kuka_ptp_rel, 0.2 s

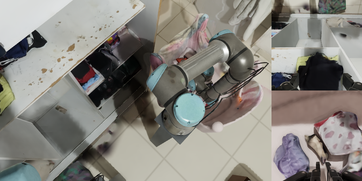R joints -9 16 85 -195 -100 -72, 18 -707 -696, -18 -3 -98, 45 89 -11, 13. L joints 73 -126 113 -103 -81 -15, 377 320 298, 45 3 -89, -2 100 2, 88. Camera 13 18 907, 21 -21 -95, -71 -71 0

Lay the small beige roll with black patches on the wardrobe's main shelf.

R: PTP_REL {A1 -0.04, A2 0.72, A3 -0.76, A4 -0.49, A5 -1.56, A6 -9.07}
R: GRIP(13.0)
L: GRIP(87.6)
